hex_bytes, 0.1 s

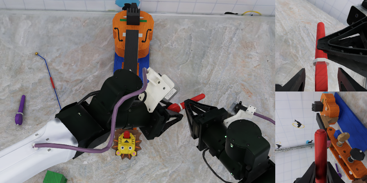R 135 625 293, -45 31 84, 13 95 -28, 14. L 96 629 279, 82 50 27, 46 -30 -84, 40. Camera 841, 2 88 47, 100 -2 0

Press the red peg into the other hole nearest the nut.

800800800800800800FFF7FE7FD7FD8008008008DC
